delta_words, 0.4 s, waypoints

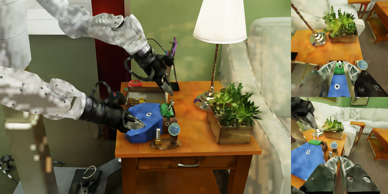R -17 541 772, 81 50 29, 33 1 -94, 7. L 99 506 957, 57 82 5, 4 3 -100, 19. Camera 681, 0 49 87, 100 0 0

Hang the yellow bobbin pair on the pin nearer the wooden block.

R left 2 up 2 near 15 tipaway 0 close 1 L left 12 down 10 away 19 tipleft 1 open 1
